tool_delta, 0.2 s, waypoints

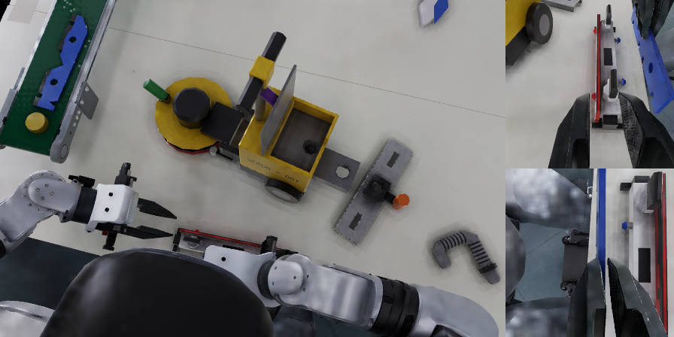R -36 693 39, -57 82 8, 18 3 98, 5. L -123 681 112, 87 46 -15, -16 -2 -99, 21. Camera 761, 0 96 28, 100 0 0

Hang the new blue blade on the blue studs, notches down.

R492509507497498500495 L499493494502499500498
